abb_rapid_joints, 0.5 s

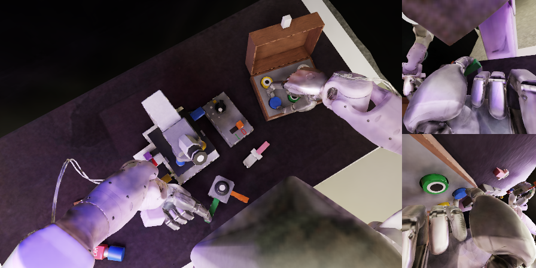R joints -16 -59 93 101 -119 13 13, 367 -307 41, 8 43 -90, -99 15 -1, 30, tips -56 -75 197, -51 -111 197, -28 -76 100, -9 -79 93, 10 -87 83. L joints 105 -15 -59 91 7 40 -18, 195 49 85, -94 -33 -5, 1 15 -99, 20, tips -47 82 195, -47 111 195, -23 75 103, -3 77 97, 16 85 87. Camera 247 38 952, 17 -11 -98, -54 -84 0
T_ROB_R: MoveAbsJ [-15.8,-59.3,93.3,101.5,-118.8,12.8,12.6], vmax, fine, tool0;
T_ROB_R: g_MoveTo 30.0;
T_ROB_R: Set_thumb [-56.0,-75.4,197.1];
T_ROB_R: Set_index [-51.1,-111.2,196.7];
T_ROB_R: Set_middle [-27.6,-76.5,99.7];
T_ROB_R: Set_ring [-8.8,-79.1,93.2];
T_ROB_R: Set_little [9.5,-86.8,82.7];
T_ROB_L: MoveAbsJ [104.6,-15.5,-58.8,91.5,7.1,40.1,-18.4], vmax, fine, tool0;
T_ROB_L: g_MoveTo 20.0;
T_ROB_L: Set_thumb [-46.8,81.7,194.7];
T_ROB_L: Set_index [-47.0,110.6,195.3];
T_ROB_L: Set_middle [-22.6,75.3,102.8];
T_ROB_L: Set_ring [-2.9,77.2,96.9];
T_ROB_L: Set_little [15.7,84.6,87.1];

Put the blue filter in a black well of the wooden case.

T_ROB_R: MoveAbsJ [-15.2,-59.1,92.7,101.0,-119.0,12.6,12.8], vmax, fine, tool0;
T_ROB_R: g_MoveTo 24.8;
T_ROB_L: g_MoveTo 4.9;
T_ROB_L: Set_thumb [-47.0,81.3,194.9];
